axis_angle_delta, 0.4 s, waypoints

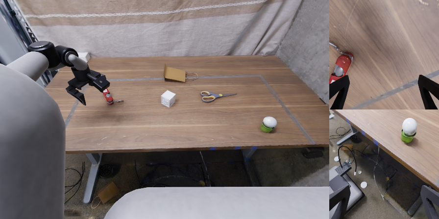R 284 -474 133, 58 57 -58, 70 -71 1, 89. L 566 352 129, -3 -3 -100, -87 50 1, 89. Base. Camera 64 59 571, 69 0 -72, 0 -100 0

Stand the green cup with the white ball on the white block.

right position: 0.0 0.0 0.0
left position: 0.0 0.0 0.0; rotation: -0.36 -0.20 0.91 0.1
base: 1.9 0.3 0.0
